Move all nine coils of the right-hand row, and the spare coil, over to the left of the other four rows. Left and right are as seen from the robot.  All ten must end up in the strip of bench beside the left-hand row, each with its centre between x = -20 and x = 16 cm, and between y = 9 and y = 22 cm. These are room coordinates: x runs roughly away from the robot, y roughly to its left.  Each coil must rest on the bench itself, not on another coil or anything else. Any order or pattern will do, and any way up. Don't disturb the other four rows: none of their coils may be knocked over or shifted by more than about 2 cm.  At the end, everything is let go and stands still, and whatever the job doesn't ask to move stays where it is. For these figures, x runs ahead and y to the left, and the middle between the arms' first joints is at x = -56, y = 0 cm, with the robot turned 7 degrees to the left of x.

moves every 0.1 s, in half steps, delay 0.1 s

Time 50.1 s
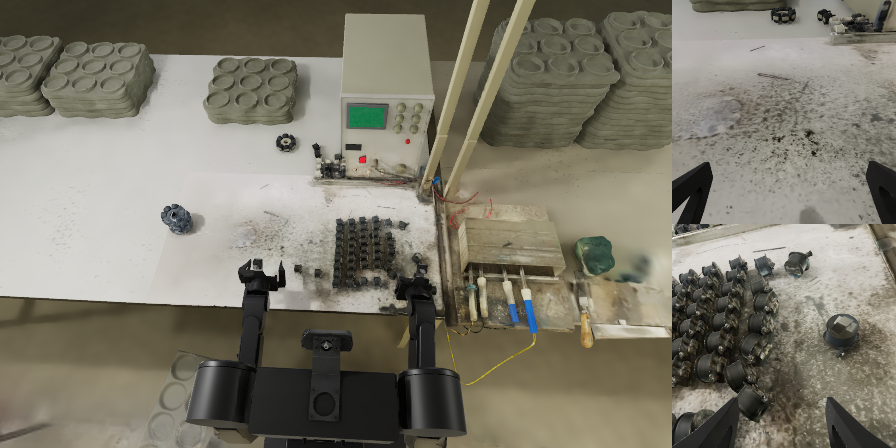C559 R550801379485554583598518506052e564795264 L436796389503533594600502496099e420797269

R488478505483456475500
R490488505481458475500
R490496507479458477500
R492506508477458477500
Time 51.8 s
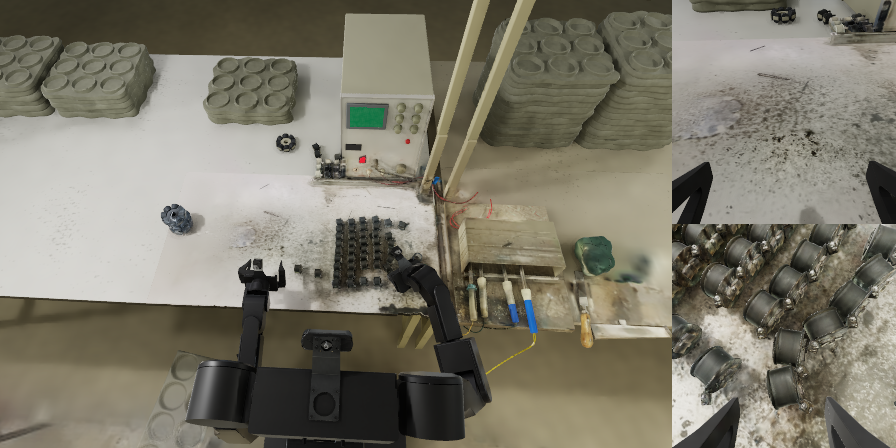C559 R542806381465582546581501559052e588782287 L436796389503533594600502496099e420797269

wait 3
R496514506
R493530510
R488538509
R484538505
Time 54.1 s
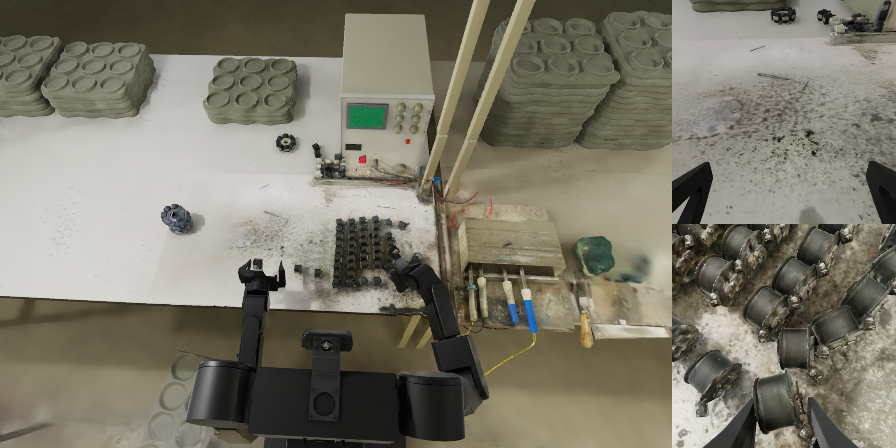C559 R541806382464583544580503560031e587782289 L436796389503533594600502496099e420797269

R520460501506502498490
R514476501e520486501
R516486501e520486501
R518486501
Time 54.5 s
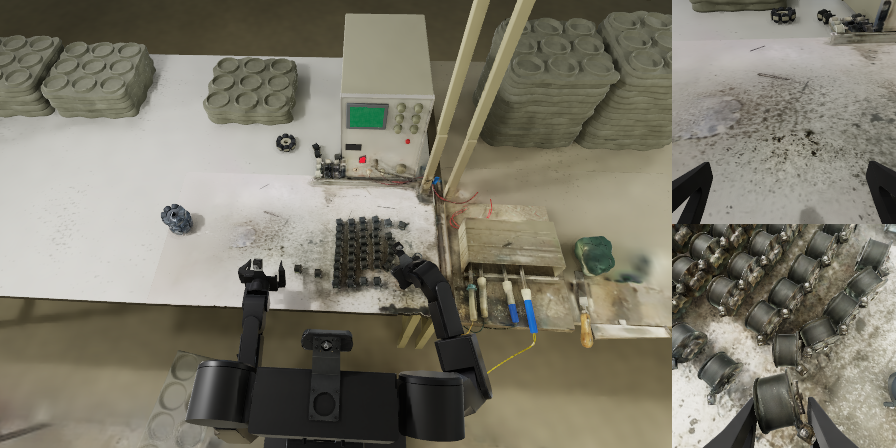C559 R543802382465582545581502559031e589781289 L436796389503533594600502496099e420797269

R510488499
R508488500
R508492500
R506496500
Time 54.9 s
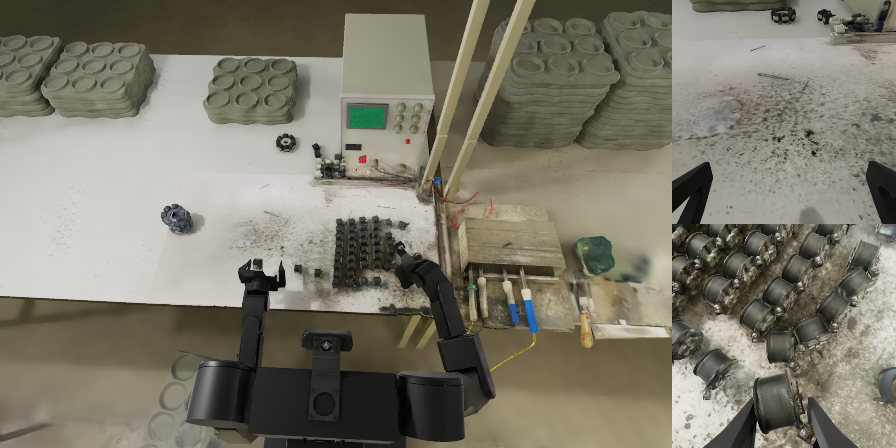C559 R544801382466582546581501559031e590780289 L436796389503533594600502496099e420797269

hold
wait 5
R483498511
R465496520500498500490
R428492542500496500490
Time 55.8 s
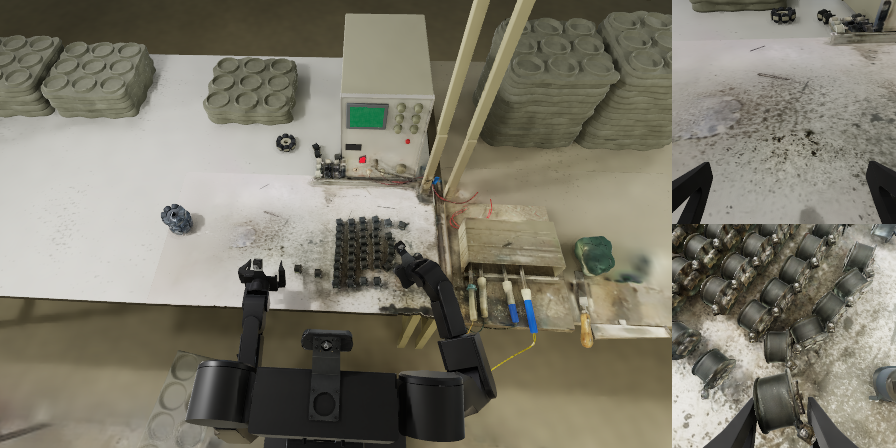C559 R544800383467582547581499559031e589780293 L436796389503533594600502496099e420797269

R393496556498494502490
R367500565496492504490e425504596
R369502567496494504490e425494596
R377504568498494500490
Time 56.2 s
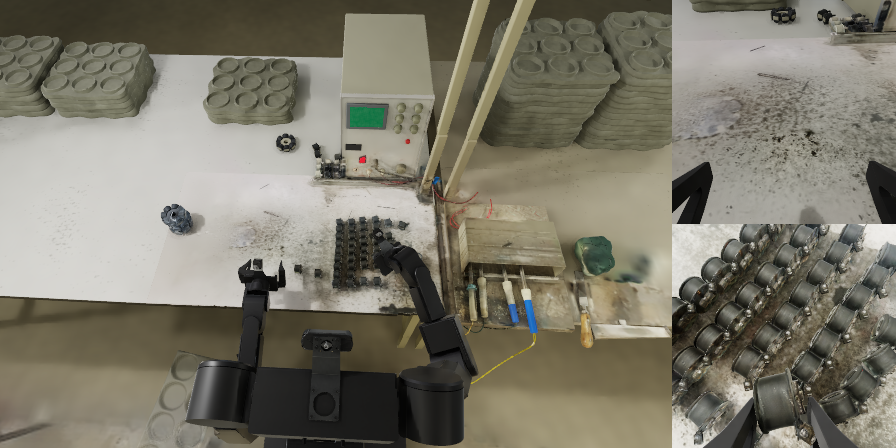C559 R523797396465582546579499562030e578780308 L436796389503533594600502496099e420797269

R371508567496494502490
R367510565494492502490
R371512565494492500490
R377514564494494500490
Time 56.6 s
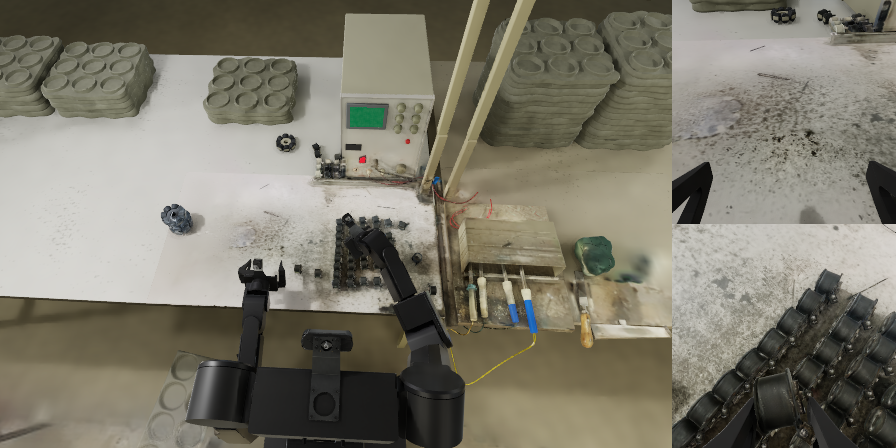C559 R500796409462581545576499565030e562775324 L436796389503533594600502496099e420797269

R377518560494496498490
R389530552494496498490
R398540545492494498490
R436564531492496496490
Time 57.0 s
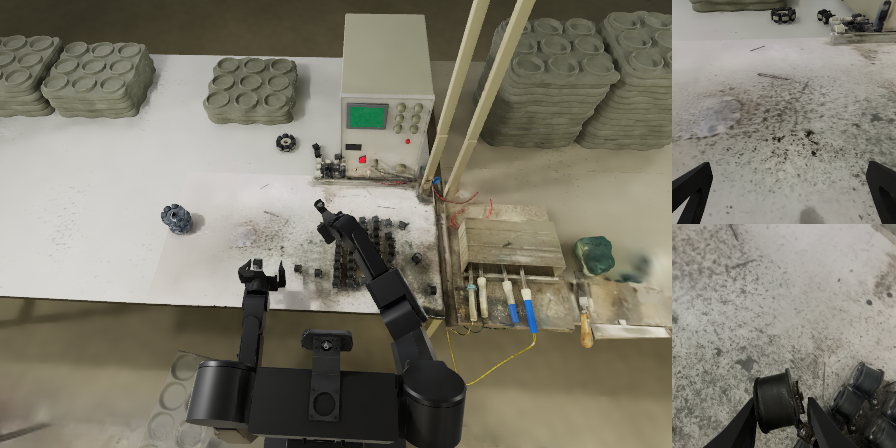C559 R479797422459580545574500568030e547767337 L436796389503533594600502496099e420797269

R459580518492500496490
R480584503490502495490
R482578495490500495490e471476518
R478550497496498498490e477474517
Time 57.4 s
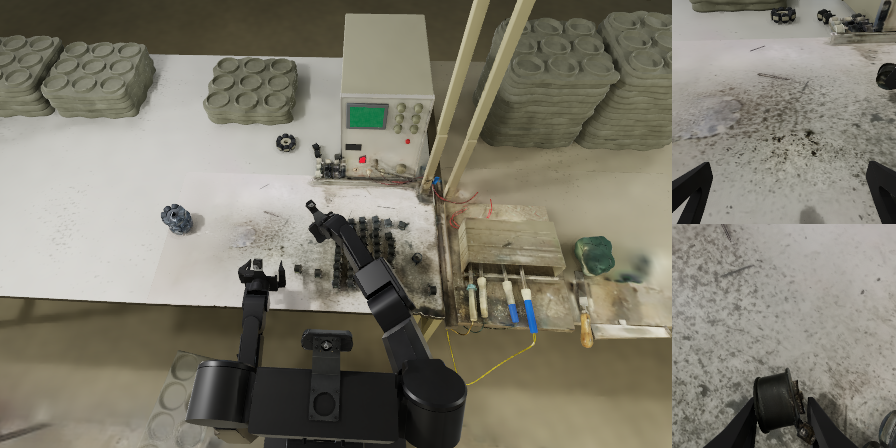C559 R474810426460581543574501567030e539761342 L436796389503533594600502496099e420797269

R482530501
R490524499
R494524496
R494518494
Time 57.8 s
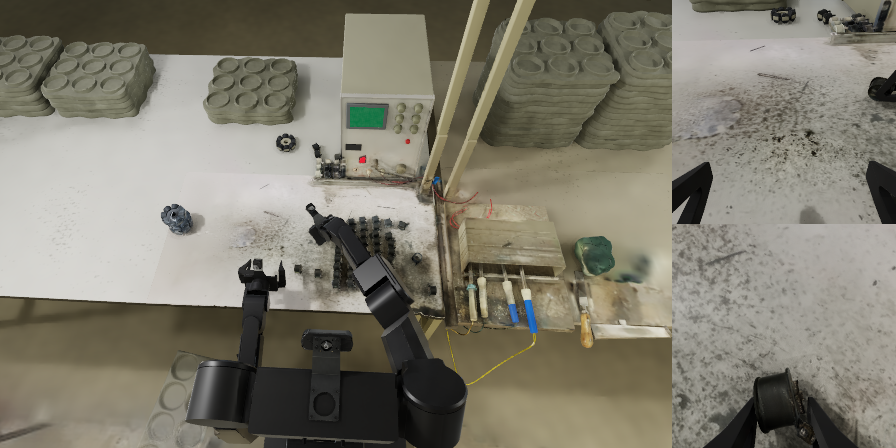C559 R475814427461581544574500567030e538758344 L436796389503533594600502496099e420797269

R490510493
R486506493
R486504493
R486506493
R486504493
R486504493
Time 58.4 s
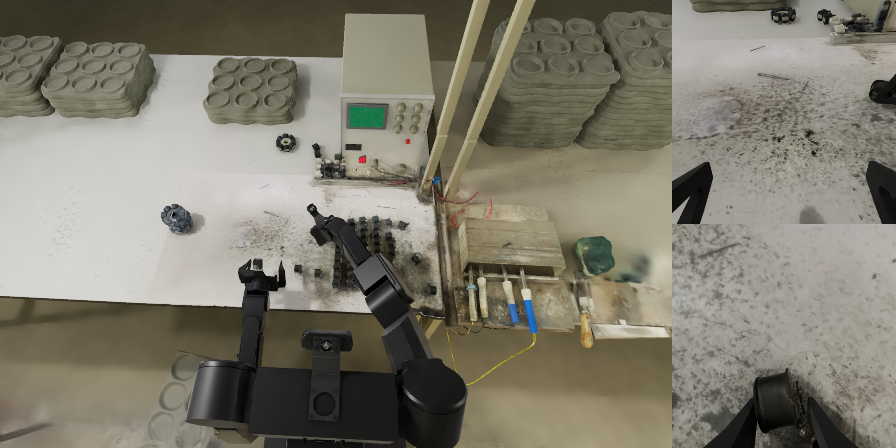C559 R475815427461581543574500567030e538758344 L436796389503533594600502496099e420797269

R490504495
R496504496
R500504498
R500504498
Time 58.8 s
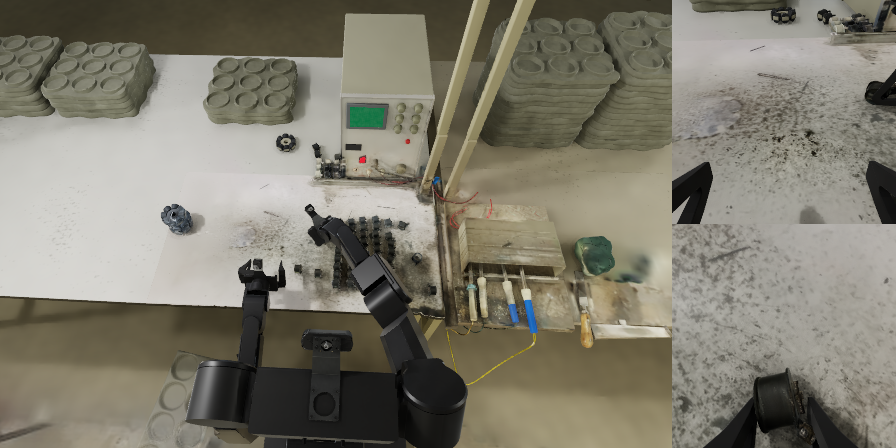C559 R474815427460581543574500568030e537758344 L436796389503533594600502496099e420797269

R502504498
R500504498
hold
R504502500498500498517
R508502502498500498517
R508502502500500500515
R504496504
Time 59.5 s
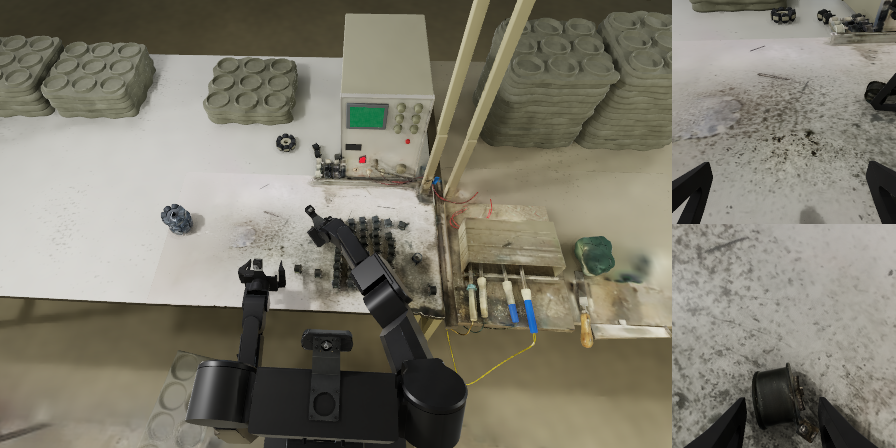C559 R474816426461582541574501568046e537758344 L436796389503533594600502496099e420797269

R504482506
R508472506
R506450508
R507432510
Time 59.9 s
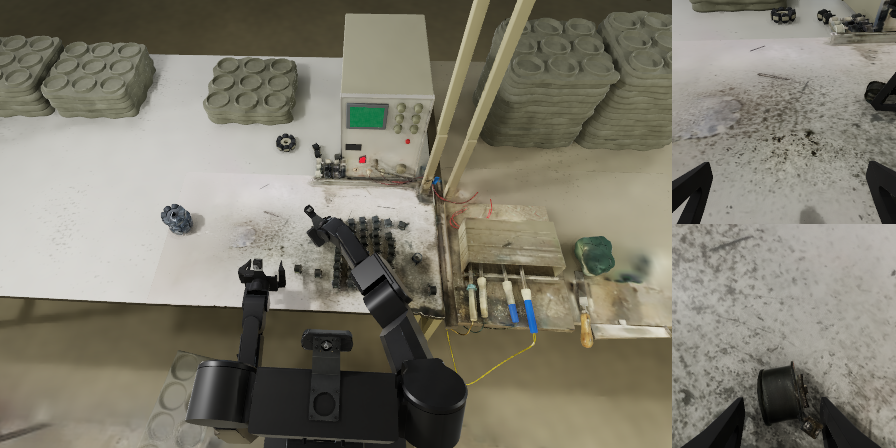C559 R473813425462583540572500569046e538758344 L436796389503533594600502496099e420797269

R524416505504504504500
R536406498504508504500e558512491
R573424472508516506494e588546459
R611452444510522501494
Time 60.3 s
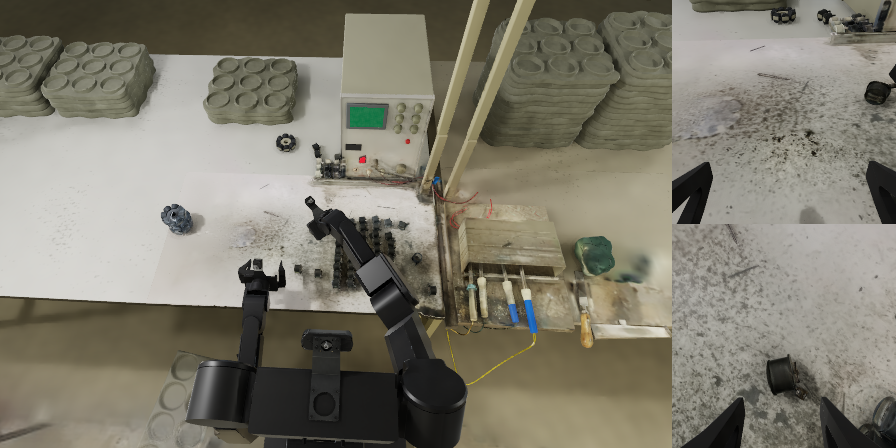C559 R479798424465583542577500564044e546762340 L436796389503533594600502496099e420797269

R628486419506524504500
R630490419504526504500
R625472429508526504500
R621464430512524503500
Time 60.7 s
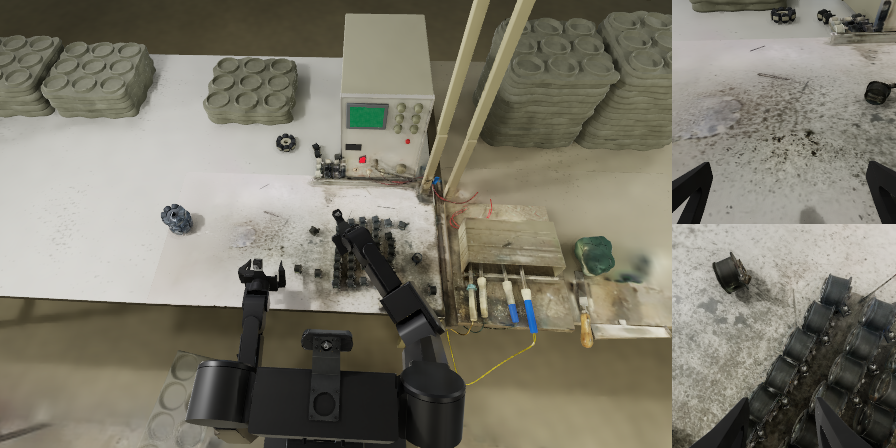C559 R503800408473584547588501548040e564775324 L436796389503533594600502496099e420797269

R626472425510524503500
R632484419506526502500
R632482421506526500500
R630478423506526500500
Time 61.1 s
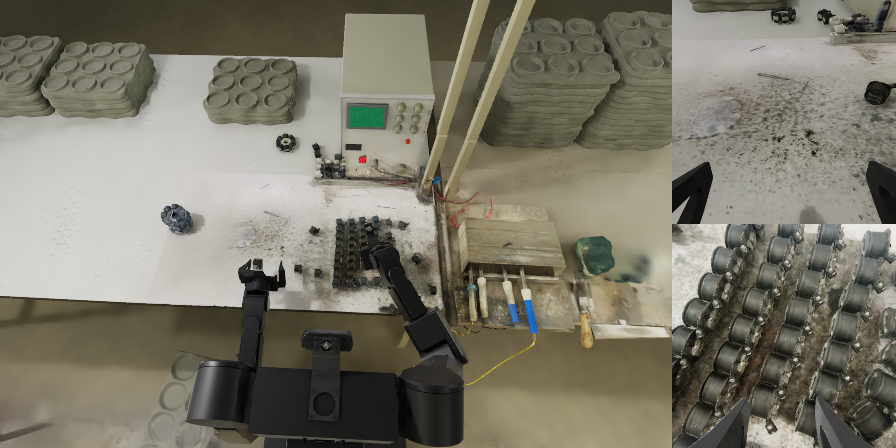C559 R527799392482583552595501532040e578780305 L436796389503533594600502496099e420797269

R630478423506526500500
R632480421506526500500e587480397
R630482419506526500500e587470395
R632480419506526496500
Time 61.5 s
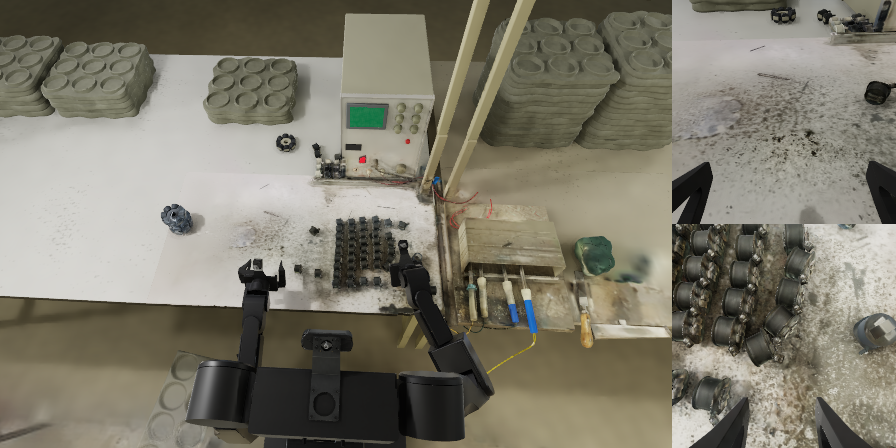C559 R551799377492583555599501512040e592779286 L436796389503533594600502496099e420797269

R620484424504524498500
R609488430504522498500
R578510460504514498500
R545530486504506498500
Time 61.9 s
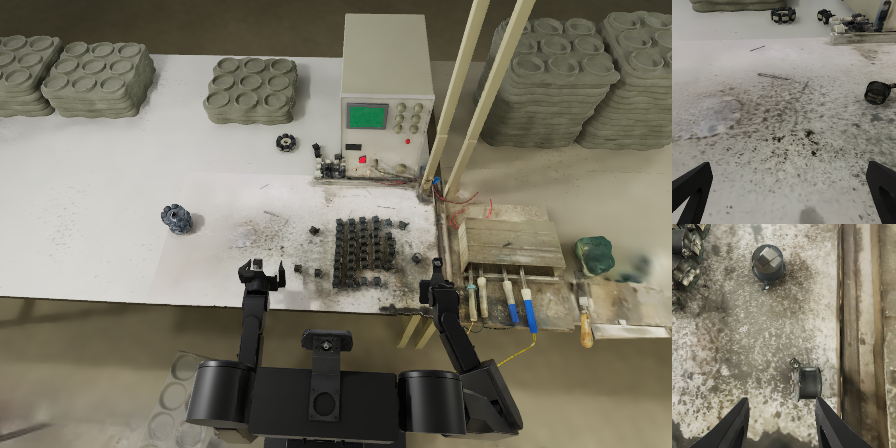C559 R571801365501582557600501497040e601775270 L436796389503533594600502496099e420797269

R518534503
R510532507
R502516504
R496506502
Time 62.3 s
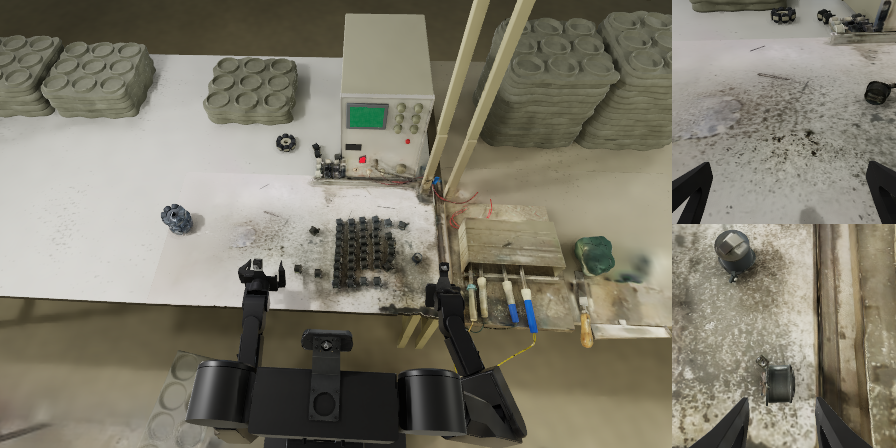C559 R574807366503582557600500495040e601774267 L436796389503533594600502496099e420797269

R496496500
R498496502
R498496502
R498496500
R498496500
R498496500
R498496500
R498496500
R500496502
hold
R496512506
R495526510
R497538510
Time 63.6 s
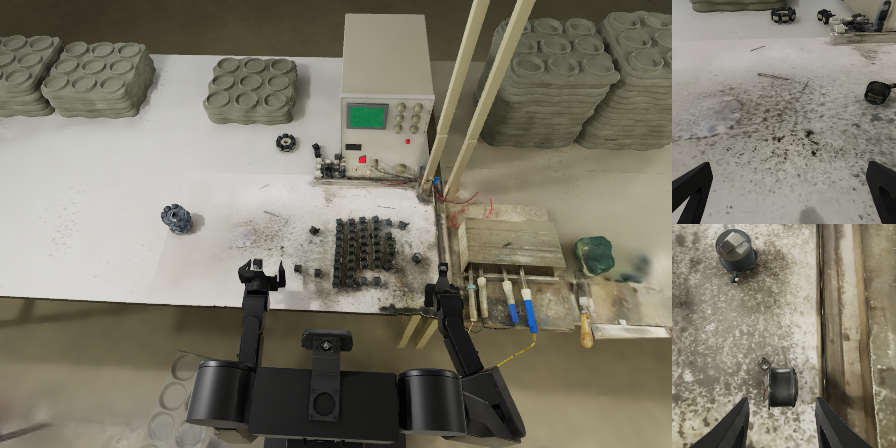C559 R573807367502581559600500496040e600775267 L436796389503533594600502496099e420797269

R503542512
R507532512
R505526510
R504516506
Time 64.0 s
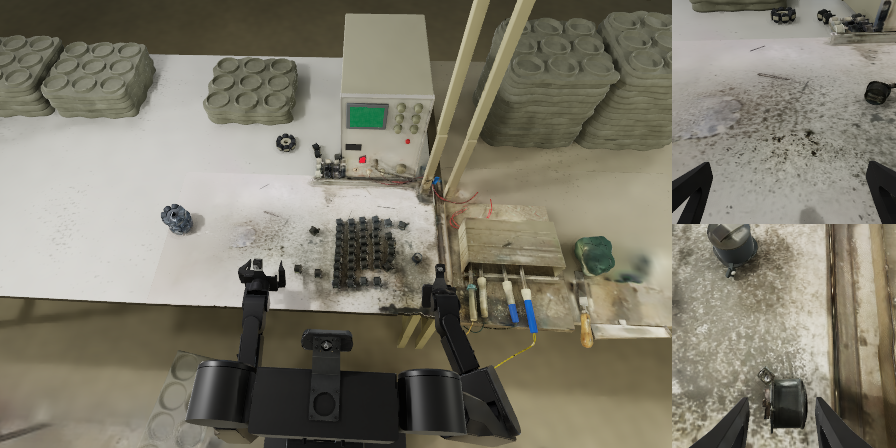C559 R573813369502581558600500496040e599777268 L436796389503533594600502496099e420797269

R506512504
R506506504498500500471
R504506502498500500471
R504504502498502498484
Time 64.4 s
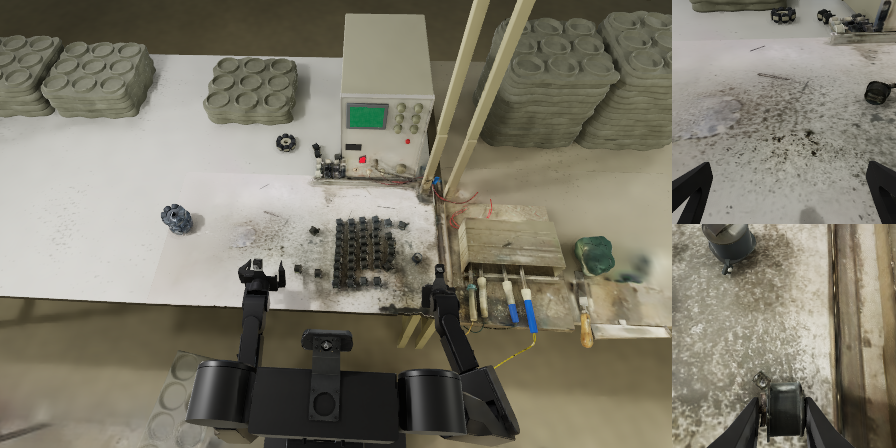C559 R573814369502582558600500497025e598777268 L436796389503533594600502496099e420797269

R504504502498502500487
R502504502500500500487
R504504502500500500487
R510492495
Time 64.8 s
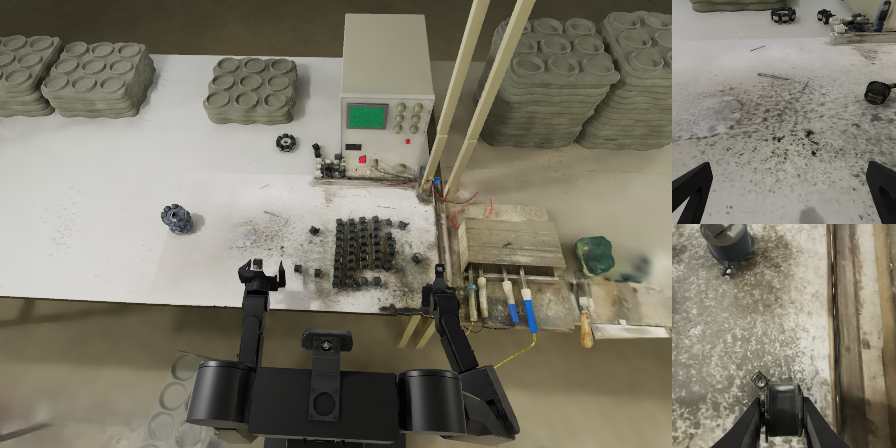C559 R573814369502581558600500496025e599777268 L436796389503533594600502496099e420797269

R516480493
R515450487
R515420483
R513414489506500496490
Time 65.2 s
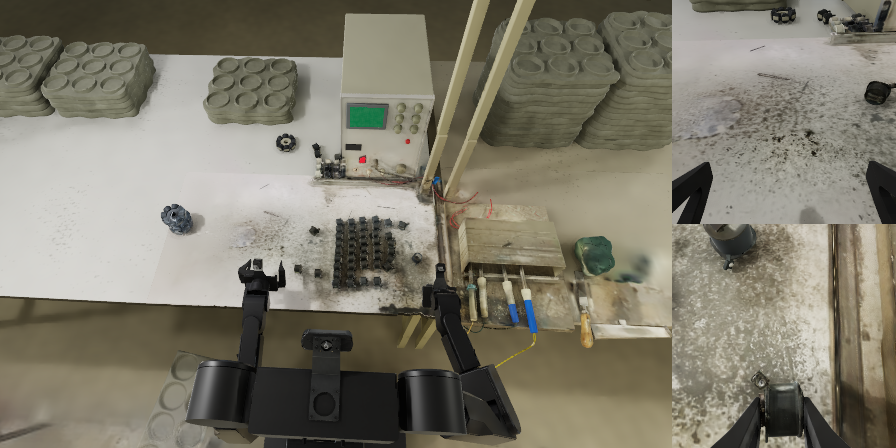C559 R573811367501584555600502496025e599776268 L436796389503533594600502496099e420797269

R508432492506498498490
R504460496506498498490
R508474500506500496490
R510484499
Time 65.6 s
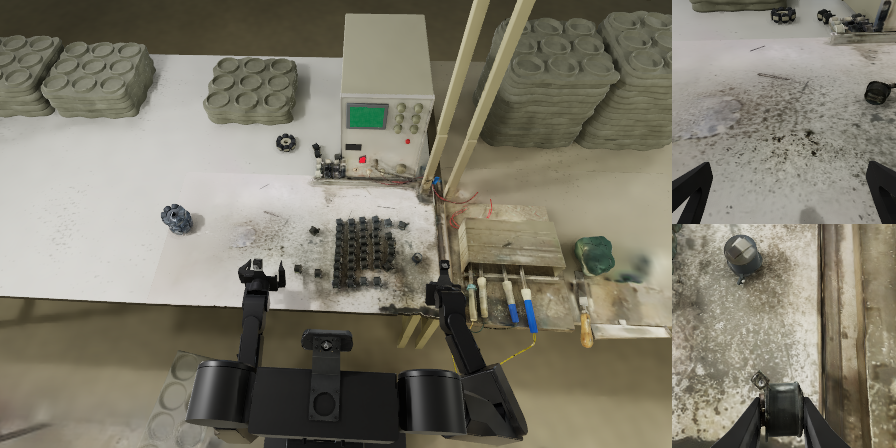C559 R574802366501583556600502496025e602774268 L436796389503533594600502496099e420797269

R508486500
R506486500
R506486498
R508488500
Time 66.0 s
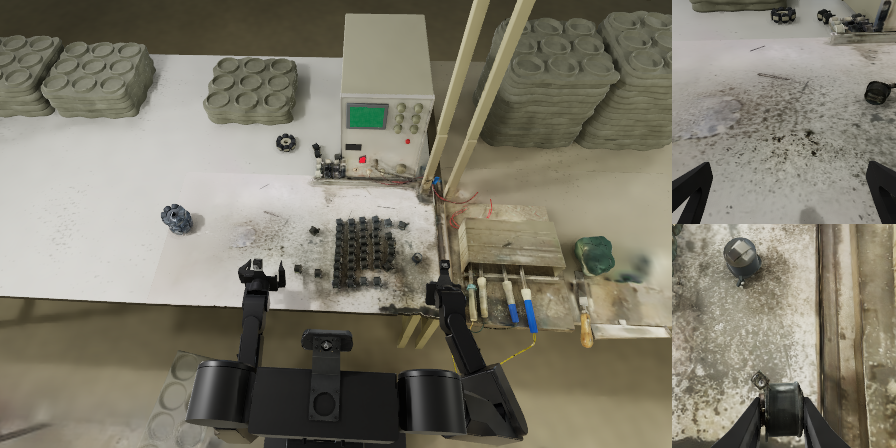C559 R574801366501582557600501497025e602774268 L436796389503533594600502496099e420797269

R506492500
R504498500
hold
hold
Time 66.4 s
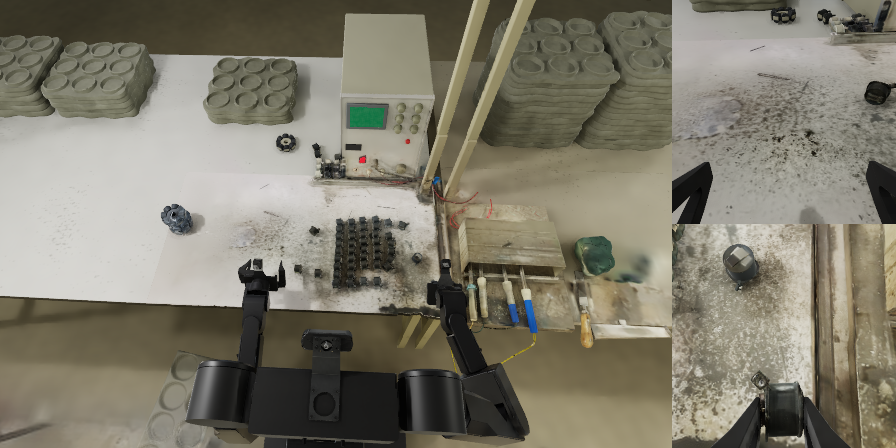C559 R575800366502582557600500496025e603773269 L436796389503533594600502496099e420797269

hold
R482498507500496500490
R463498514500494500490
R420494532500488502490
R380492546502482506490
R351494554502476508490
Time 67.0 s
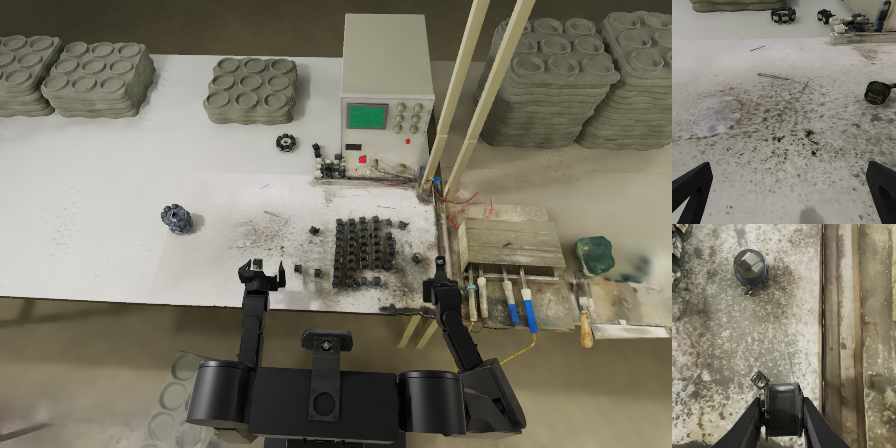C559 R565799371501582557600498502025e599776275 L436796389503533594600502496099e420797269

R352498552500476506490
R357500555498478504490
R357502555498478504490e431516600
R355504554498478504490e429510600
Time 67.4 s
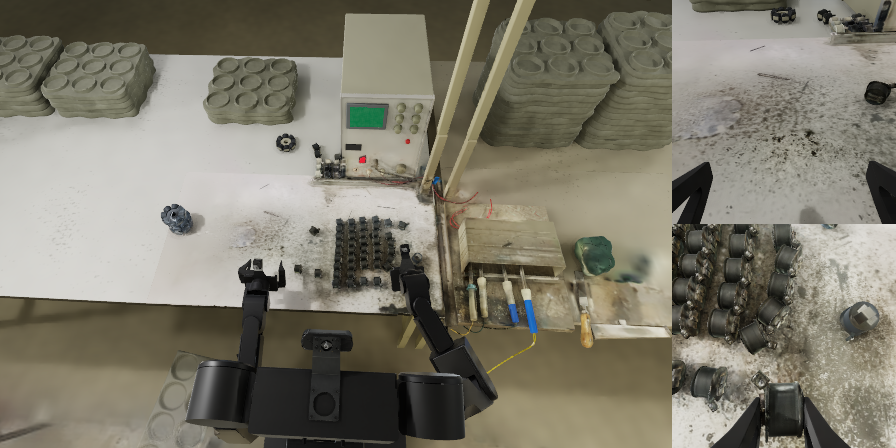C559 R539797380491581557599499517025e587781292 L436796389503533594600502496099e420797269

R359504553496478500490
R357504553496478502490
R355504554498478502490
R358506551498478500490
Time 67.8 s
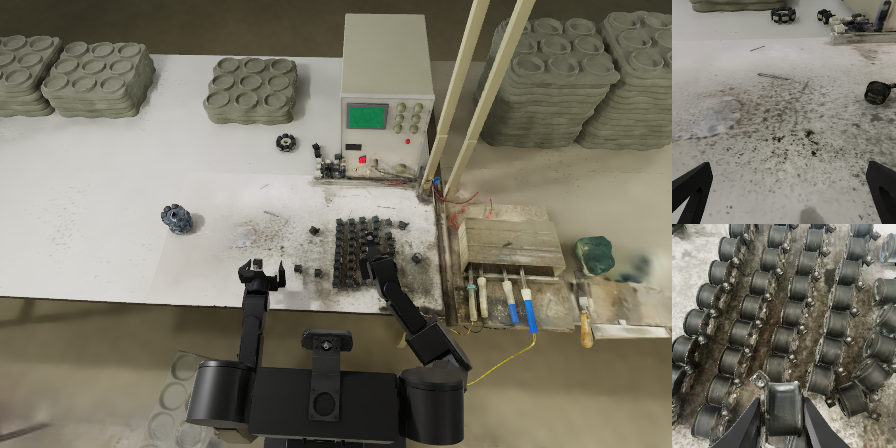C559 R514796390482581556595500530025e573781309 L436796389503533594600502496099e420797269

R356506551496478500490
R359506553496478500490
R356506551496478500490
R360510547496478500490
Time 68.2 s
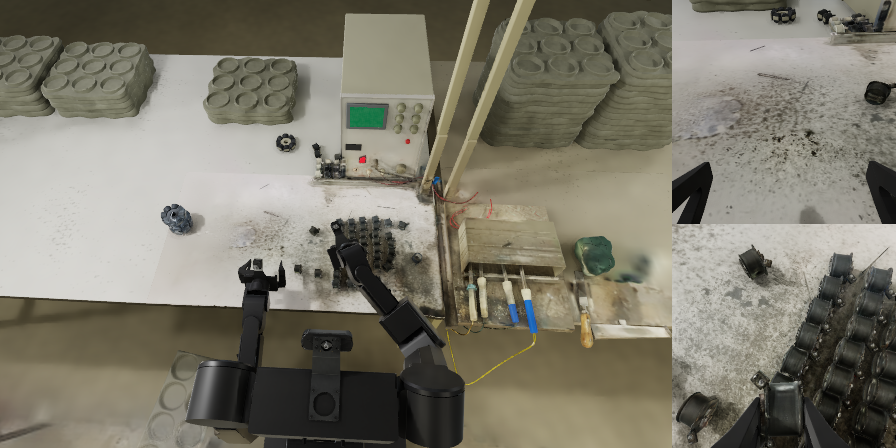C559 R489796401474581553590500544025e556778323 L436796389503533594600502496099e420797269

R362510545496480498490
R378520540496482498490
R388528538496482498490e419444556
R425554528494492496490e440456539
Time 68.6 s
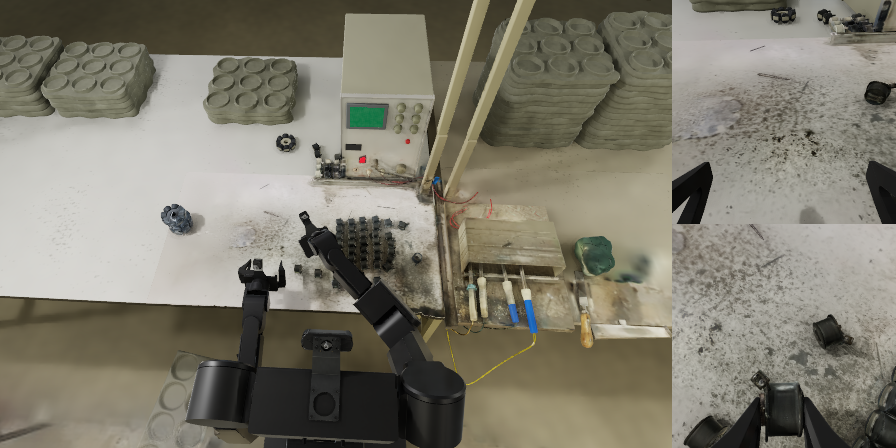C559 R466798410466580549583502555025e541771333 L436796389503533594600502496099e420797269

R457568522496498492490
R474572509494498496490
R478566503494498496490
R480546499494498498490
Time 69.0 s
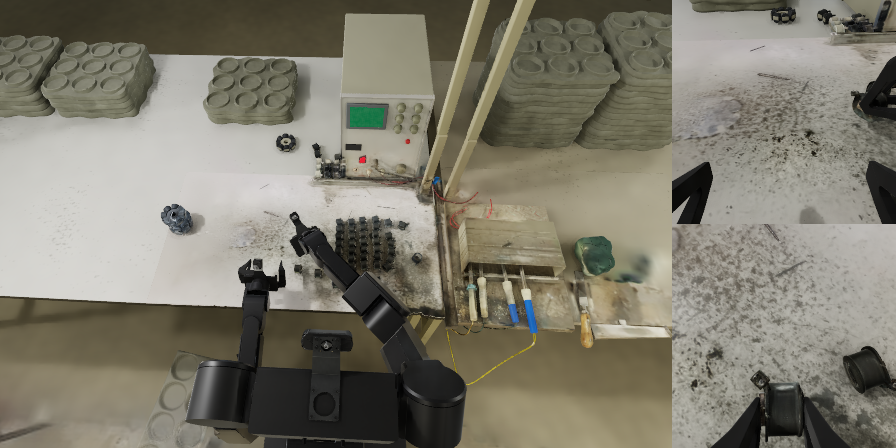C559 R462809414468581549584500555025e535767337 L436796389503533594600502496099e420797269

R476528497
R482514501
R490510503e497480516
R492506500e499482514
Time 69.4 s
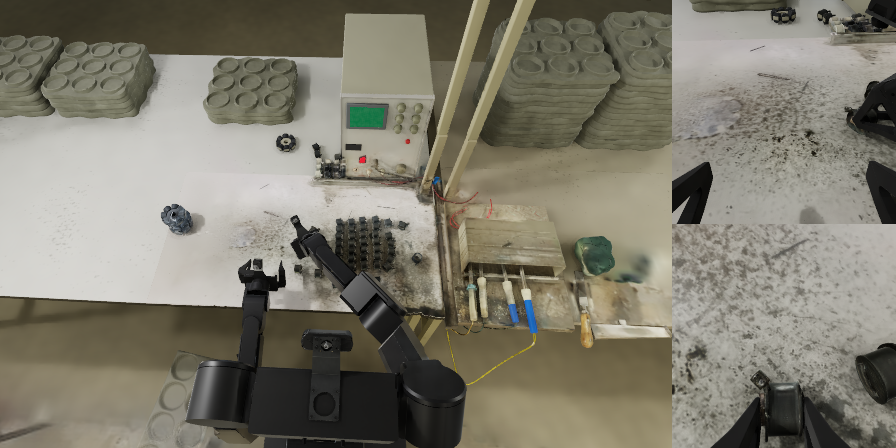C559 R460813414465581547583503556025e533766338 L436796389503533594600502496099e420797269

R498504502502498494490
R506508504
R504506502
R502506502
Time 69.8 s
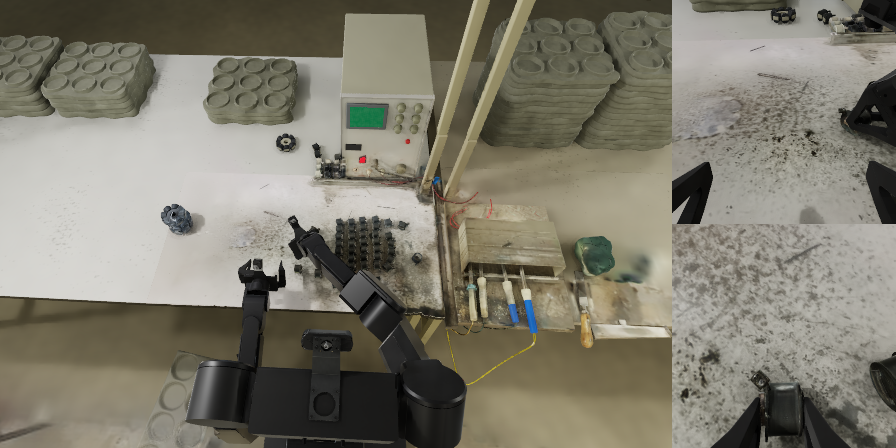C559 R460814414466581547583502556025e533765339 L436796389503533594600502496099e420797269

R502506502
R502504502
R500504500
R500504498
hold
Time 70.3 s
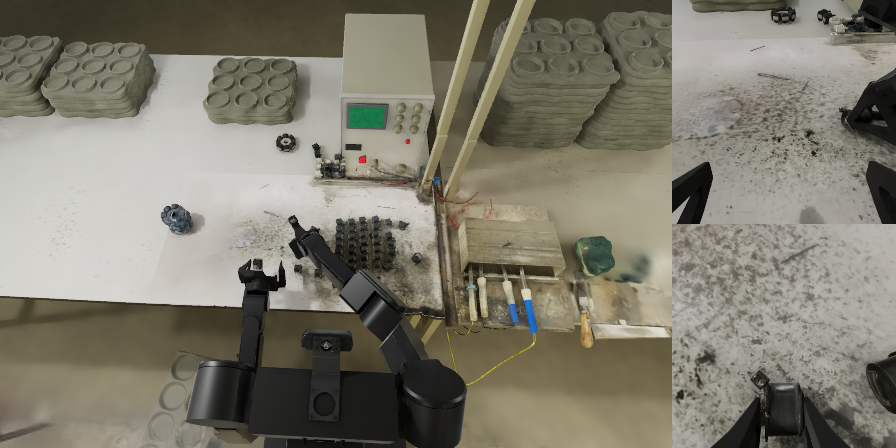C559 R460814415467582547583501556025e533765339 L436796389503533594600502496099e420797269

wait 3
R502502500500500500517
R506502502500500500517
R506500502500500500514
R502494502
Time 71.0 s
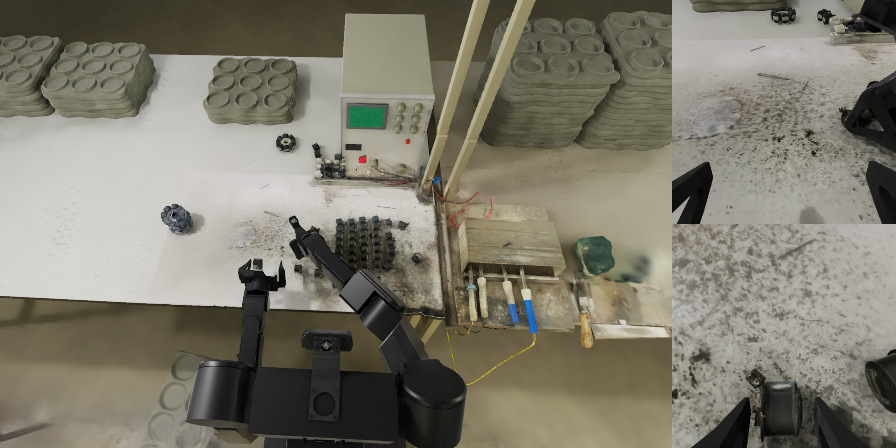C559 R461815415468582547583501556040e533764339 L436796389503533594600502496099e420797269

R504484504
R504472504
R504450506
R502430508504498504500e527482515
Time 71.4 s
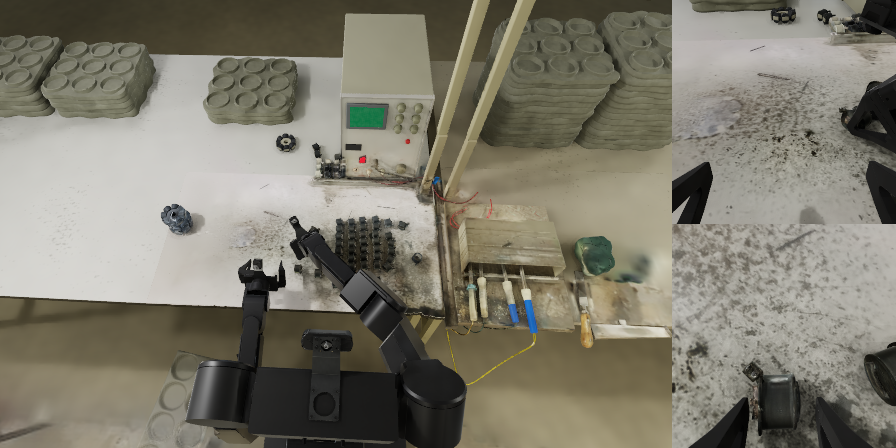C559 R462814413470584545583500556041e534764340 L436796389503533594600502496099e420797269

R508402506506498506500e541480518
R520386503510496503500
R563410481508492506480
R602442459506490508480
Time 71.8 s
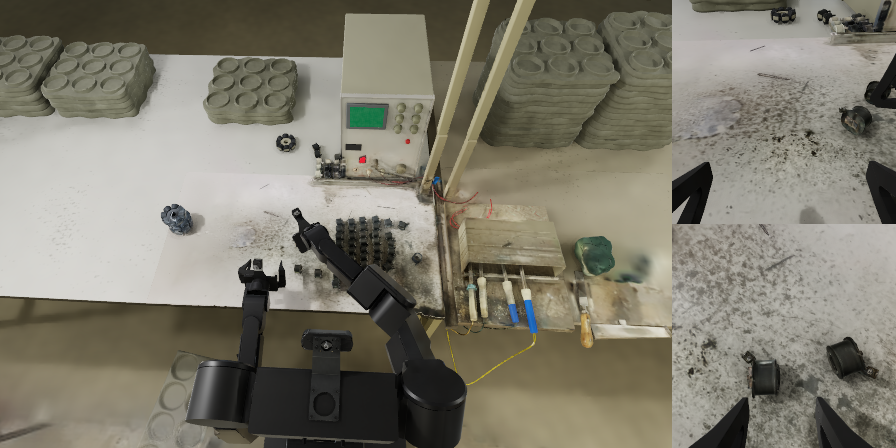C559 R468799412469584545582500557032e545763339 L436796389503533594600502496099e420797269

R638474449506494506489
R639490441502494506500
R625482439504492506500
R623470448506492506500
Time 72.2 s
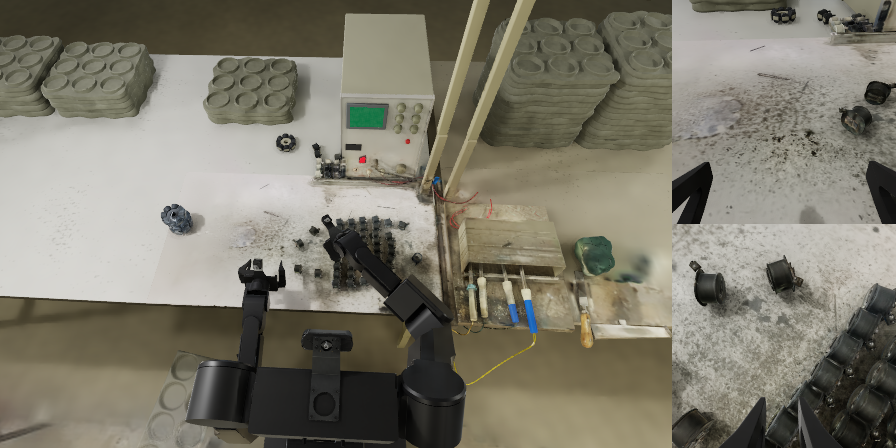C559 R496799402467584544580500560019e570766329 L436796389503533594600502496099e420797269

R627474445506492506500
R633480445506494504500e614494412
R633482443504494502500e607486406
R629482443504494504500
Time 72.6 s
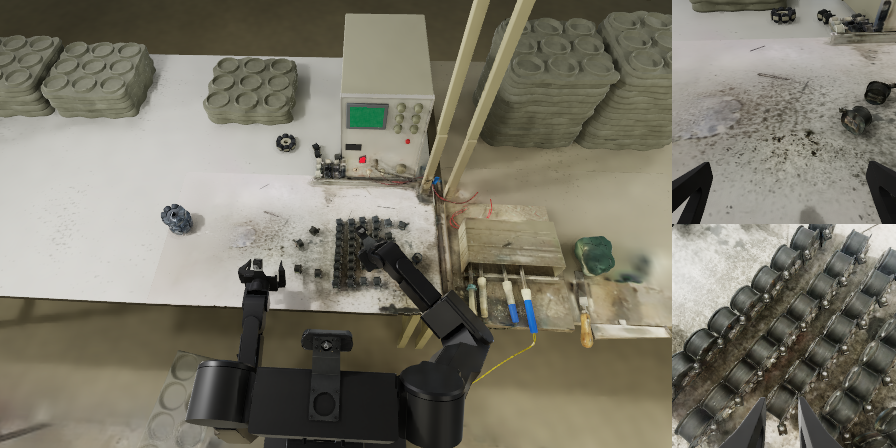C559 R522799392464583542577501564019e593764314 L436796389503533594600502496099e420797269

R626482451504496502500
R624488454504496500500
R571512474
R532536490
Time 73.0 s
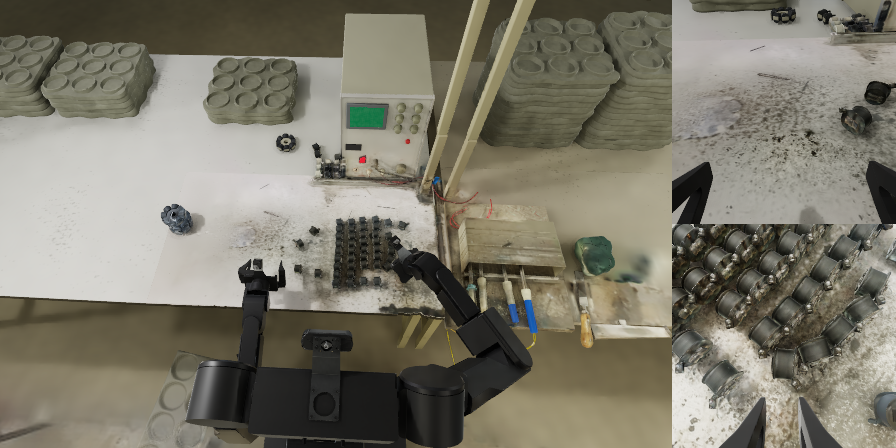C559 R546799384463583542575500566019e607759302 L436796389503533594600502496099e420797269

R490538503
R480532505
R474516501
R480504497
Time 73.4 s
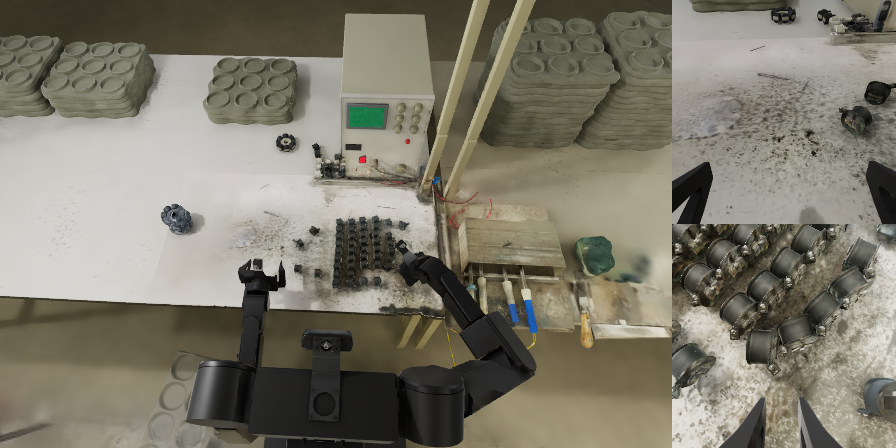C559 R546805385464583543576500565019e608759300 L436796389503533594600502496099e420797269

R486496497
R486496497
R486496497
R486496497
R486496497
R490496499
R492494500
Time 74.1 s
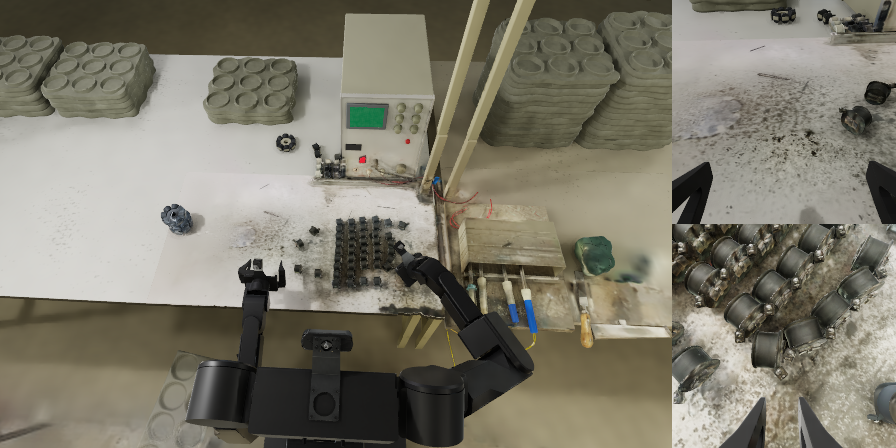C559 R545806385463583543576500565019e607759300 L436796389503533594600502496099e420797269

R494494500
R494494500
R498496500
hold
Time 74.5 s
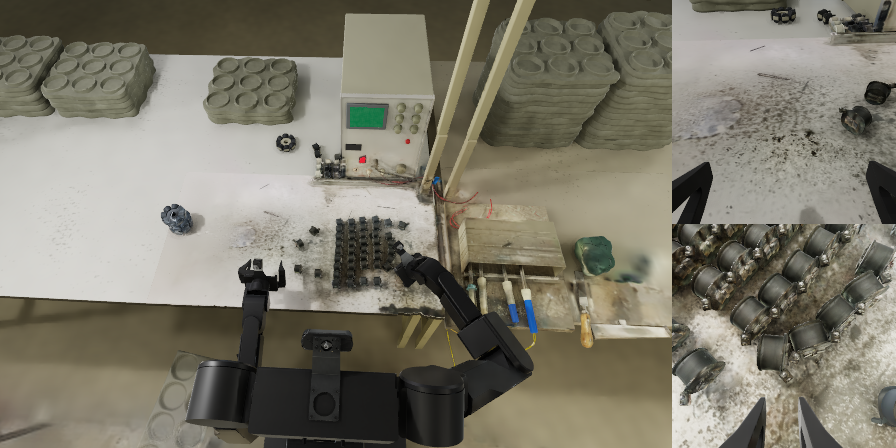C559 R544805385462582543575500566019e607760300 L436796389503533594600502496099e420797269

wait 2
R496510508
R491522516
R491532518
R499538514
